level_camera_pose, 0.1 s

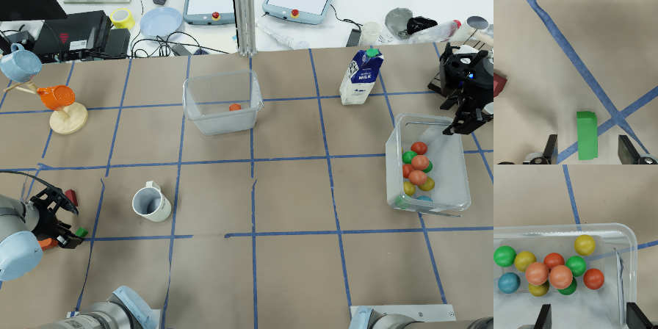R 457 578 370, 0 100 0, 20 0 98, 71. L -541 758 135, 1 100 0, 82 -1 -58, 59. Camera 795, -5 91 41, 100 5 0
R614645343500600500520500598071 L365690284501600500582499442059

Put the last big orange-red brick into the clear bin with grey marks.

L359673283500600499566500425071
